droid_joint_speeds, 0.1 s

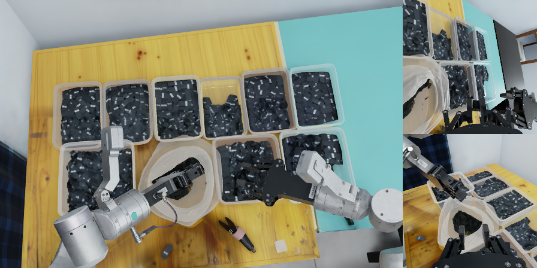R joints -11 33 8 -107 20 18 63, 392 -156 199, 44 84 -31, 88 -47 -4, 28. L joints -8 11 23 -110 -99 49 43, 420 -52 189, 43 -75 -50, -12 -60 79, 12. Camera 241 -43 1020, 29 -4 -96, -15 -99 0

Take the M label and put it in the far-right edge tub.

[0.00, 0.20, -0.12, 0.08, 0.28, -0.22, -0.04, 0.60, -0.05, 0.02, 0.17, 0.20, -0.23, -0.16, -0.42, 1.00]
